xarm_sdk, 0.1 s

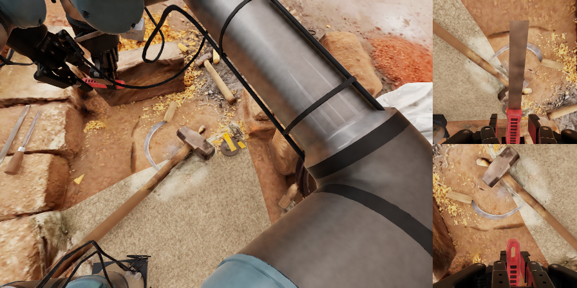R 476 195 447, 1 14 -99, -100 7 0, 21. L 478 250 450, -4 -47 -88, 100 -7 0, 43. Camera 87 4 844, 45 -11 -89, -10 -99 7
right.set_servo_cartesian([475.7, 195.3, 447.4, 180.0, 8.0, -94.2])
right.set_gripper_position(206)
left.set_servo_cartesian([478.1, 249.9, 449.6, -179.8, 28.1, 85.9])
left.set_gripper_position(414)

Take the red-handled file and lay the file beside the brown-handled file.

right.set_servo_cartesian([475.1, 196.2, 449.2, 179.9, 7.8, -94.2])
right.set_gripper_position(1)
left.set_servo_cartesian([478.2, 249.7, 449.8, -179.8, 28.1, 85.9])
left.set_gripper_position(415)
